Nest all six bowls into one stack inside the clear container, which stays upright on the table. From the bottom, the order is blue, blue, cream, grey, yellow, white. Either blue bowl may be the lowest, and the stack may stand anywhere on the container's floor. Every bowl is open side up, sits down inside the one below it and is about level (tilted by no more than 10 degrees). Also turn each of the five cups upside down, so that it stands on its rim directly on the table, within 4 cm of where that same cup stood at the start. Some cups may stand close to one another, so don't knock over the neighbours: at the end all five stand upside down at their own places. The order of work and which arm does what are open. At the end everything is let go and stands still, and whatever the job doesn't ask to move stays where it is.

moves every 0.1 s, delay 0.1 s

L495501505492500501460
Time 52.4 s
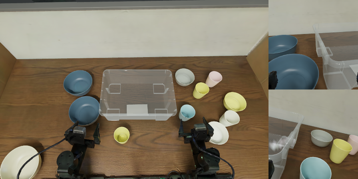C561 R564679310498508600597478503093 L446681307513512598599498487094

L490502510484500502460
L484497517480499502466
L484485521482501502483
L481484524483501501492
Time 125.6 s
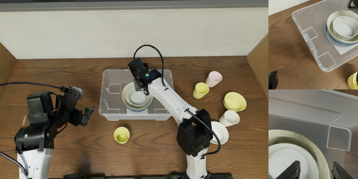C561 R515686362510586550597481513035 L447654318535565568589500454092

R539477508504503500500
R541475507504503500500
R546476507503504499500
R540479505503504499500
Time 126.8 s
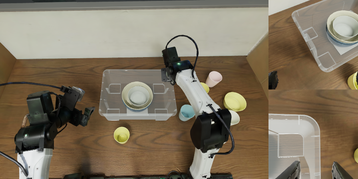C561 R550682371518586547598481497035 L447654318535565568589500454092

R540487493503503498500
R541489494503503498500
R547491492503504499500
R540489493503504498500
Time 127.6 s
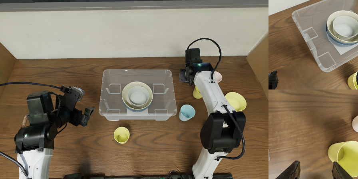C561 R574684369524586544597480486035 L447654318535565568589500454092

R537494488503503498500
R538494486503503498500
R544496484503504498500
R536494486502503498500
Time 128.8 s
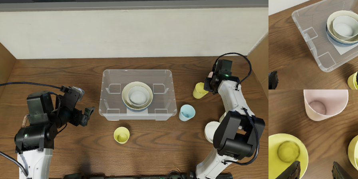C561 R607694360531586540593481469035 L447654318535565568589500454092

R530496479502503498500
R528496480503502497500
R529496479502502497500
R527495480502502497500
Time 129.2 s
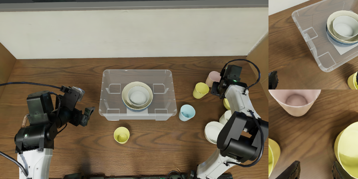C561 R617697355533586538592481465035 L447654318535565568589500454092

R518491487502501497500
R513494490502500498500
R511496492502500498500
R512499492
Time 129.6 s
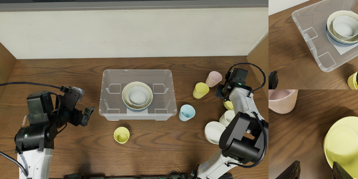C561 R622698352534586538591480462035 L447654318535565568589500454092

R512501491
R511503491
R510505491
R510506491
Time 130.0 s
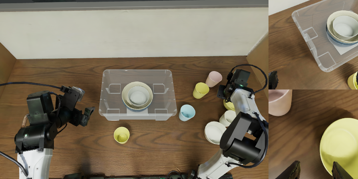C561 R624699352535585539590481461035 L447654318535565568589500454092

R510507491499500499500
R508507491
R506507492
R505507492
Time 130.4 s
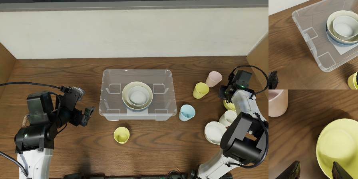C561 R626699352536585540590480461035 L447654318535565568589500454092

R505507492
R505506492
R505506492
R504504494
R503501497
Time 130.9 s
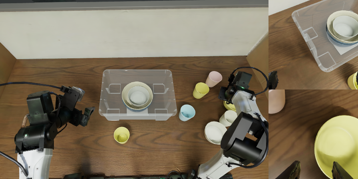C561 R627701350536585539590480461035 L447654318535565568589500454092

hold
hold
hold
hold
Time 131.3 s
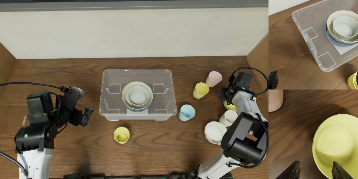C561 R627701350536585538590479462035 L447654318535565568589500454092

R502509502
R504518504501501499500
R505526505
R505532503
R505527504
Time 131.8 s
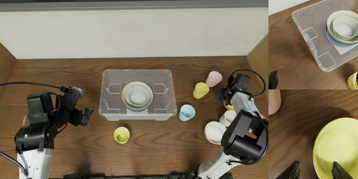C561 R629706352537584540590479461035 L447654318535565568589500454092

R506521504
R505514504
R505510504
R503504504
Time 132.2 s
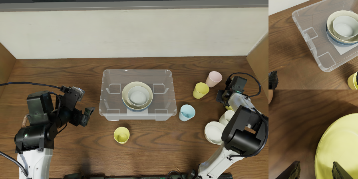C561 R630713353536585539590479461035 L447654318535565568589500454092

R503500504
R503497504
R503497504
R503497504501500499495
R503497504501500499495
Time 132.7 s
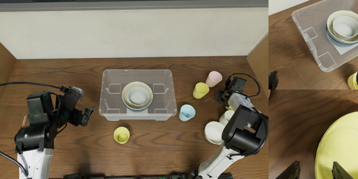C561 R630714353536585538590479461034 L447654318535565568589500454092

R502497504501500499491
R502497504501500500491
R502496504501500500491
R502496503501500500491
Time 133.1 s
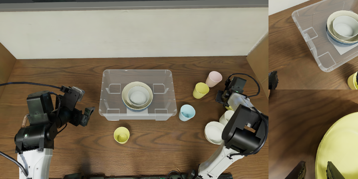C561 R630714353536585538590479461022 L447654318535565568589500454092

R501497501500500500491
R500499500500500500492
R499500500500500500494
R499500499499500500495
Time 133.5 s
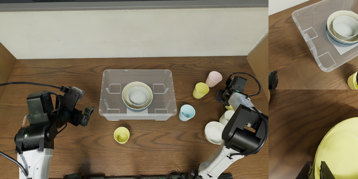C561 R631714354537584539590479461008 L447654318535565568589500454092

R499500499499500500495
hold
hold
hold
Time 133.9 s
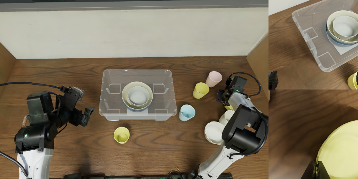C561 R631714354537585539590479461003 L447654318535565568589500454092

R499500500500500500506
R503477506504500498500
R506454512508500496500
R505456510507500496500
R502464505505500497500
R499475499502500499500
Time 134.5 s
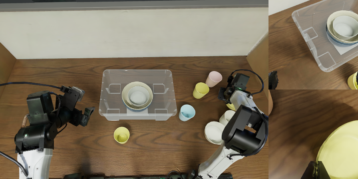C561 R632709355537584540590479461003 L447654318535565568589500454092

R497482497500500500500
R498483497501500500500
R500481501
R500481503504500498500
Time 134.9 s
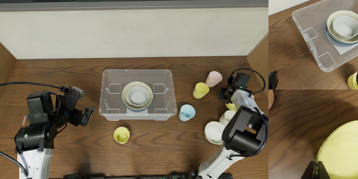C561 R630709353535587536590479462003 L447654318535565568589500454092

R501480503504500498500
R501480503504500498500
R502480504504500498500
R502479504505500497500
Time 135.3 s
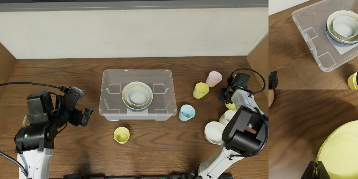C561 R630709353535587535590479462003 L447654318535565568589500454092

R502481503504500498500
R501487502503500498500
R501495501
hold
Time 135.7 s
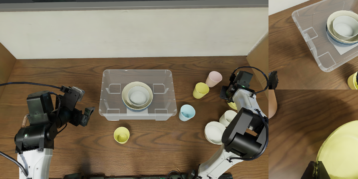C561 R631703354536585539590479461003 L447654318535565568589500454092

R500502500
R499502500
R499502500
R499502500
R499502500
R499503499
R499503499
R499503499
R499503499
R499503499
R488489506500499500500
R477475513501497500500
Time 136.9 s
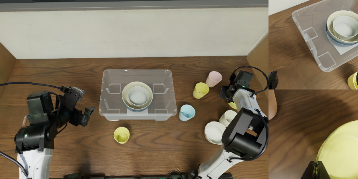C561 R631703354537585539590479461003 L447654318535565568589500454092

R468467519502496500500
R466458527504496498500
R476463522504499498500
R473463520503500498500
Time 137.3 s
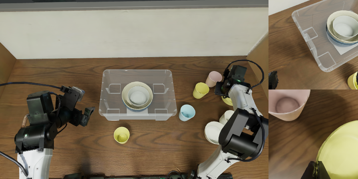C561 R620697358532586540593480468003 L447654318535565568589500454092

R467461519501499499500
R457452523502498498500
R454447525504497498500
R452451522504498498500
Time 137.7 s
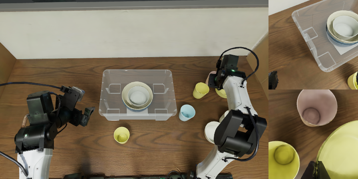C561 R607686364530587540594480473003 L447654318535565568589500454092

R452456520504498498500
R455467517503498499500
R459478514502498499500
R463489512500498499500
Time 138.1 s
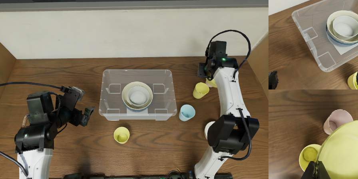C561 R590671369527585546596481479003 L447654318535565568589500454092

R477498508
R475503508498499499500
R470507507497498499500
R461506509498496499500
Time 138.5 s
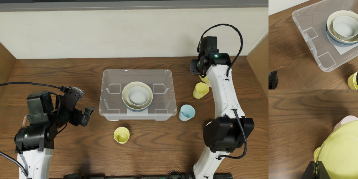C561 R579667371525584548597481484003 L447654318535565568589500454092

R470506508498498499500
R472507506498498499500
R470508505498498498500
R461509504498496498500
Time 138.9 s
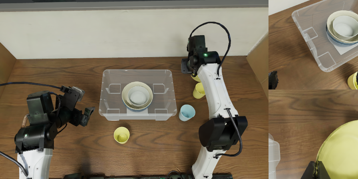C561 R568666372521584550598482490003 L447654318535565568589500454092

R470509504498497499500
R471509503498497499500
R469508502498497498500
R460508501498496498500
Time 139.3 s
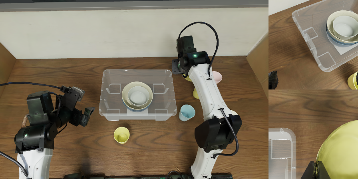C561 R557666372518584551598482496003 L447654318535565568589500454092

R468508501498497498500
R470510500498497499500
R470510499498498498500
R462511497498497498500
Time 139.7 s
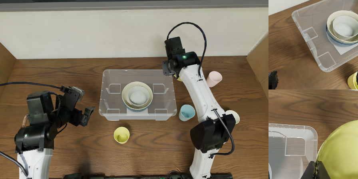C561 R545666371514584552598482503003 L447654318535565568589500454092

R469511498498498498500
R470513497498498498500
R470513496498498498500
R463515494498497498500
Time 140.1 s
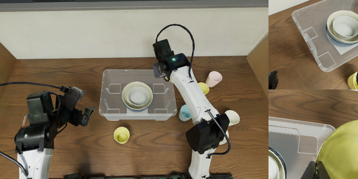C561 R534667369511584553598482509003 L447654318535565568589500454092

R471515496498498498500
R472518494498499498500
R471521493498500497500
R464525490498499497500
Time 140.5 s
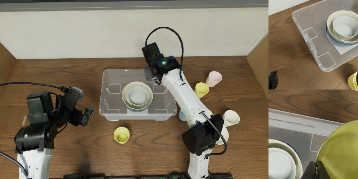C561 R523667366507584553597483514003 L447654318535565568589500454092

R473526492497499497500
R475530490497500496500
R474531489497500496500
R467532484497499496500
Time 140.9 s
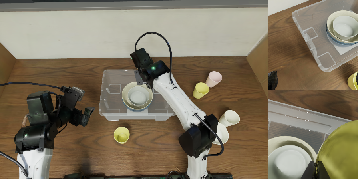C561 R512670362504584554597483519003 L447654318535565568589500454092

R475527488497500497500
R477529488497500496500
R476531487497501496500
R471534483497500496500
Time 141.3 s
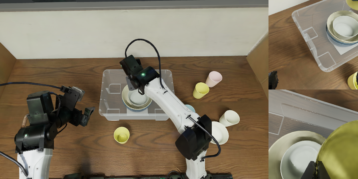C561 R503673357502584554596484522003 L447654318535565568589500454092

R469541481497499496500
R475544483497500496500
R485541488497501495500
R492541492497502495500
